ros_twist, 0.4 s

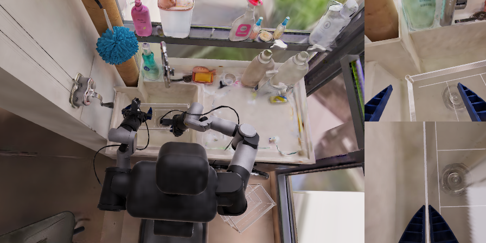R 339 43 -21, -2 44 -90, 100 2 -1, 5. L 433 222 81, 79 -11 -61, -14 -99 -1, 102. Camera -2 -22 1209, 31 0 -95, 6 -100 2

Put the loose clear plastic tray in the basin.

right_twist: {linear: {x: -0.001, y: 0.004, z: -0.089}, angular: {x: 0.07, y: 0.00, z: -0.01}}
right_gripper: {position: 0.000}
left_twist: {linear: {x: 0.000, y: 0.000, z: 0.000}, angular: {x: 0.00, y: 0.00, z: 0.00}}
left_gripper: {position: 0.102}
